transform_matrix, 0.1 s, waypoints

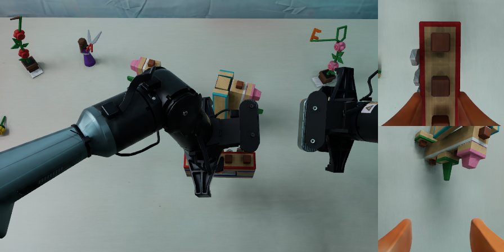R 273 -235 213, 51 28 -81, 86 -9 51, 53. L 212 -69 177, 4 -36 -93, -100 7 -7, 31. Camera -11 -3 706, 48 -3 -88, -2 -100 2
right matrix: -0.066 0.856 0.513 0.273 0.957 -0.091 0.276 -0.235 0.283 0.509 -0.813 0.213; gripper: 0.053
left matrix: -0.090 -0.995 0.040 0.212 -0.932 0.070 -0.356 -0.069 0.352 -0.069 -0.934 0.177; gripper: 0.031

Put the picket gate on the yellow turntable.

right matrix: -0.062 0.851 0.521 0.273 0.959 -0.095 0.269 -0.235 0.278 0.516 -0.810 0.213; gripper: 0.054
left matrix: -0.012 -0.996 0.091 0.234 -0.928 -0.023 -0.372 -0.072 0.373 -0.089 -0.924 0.195; gripper: 0.000
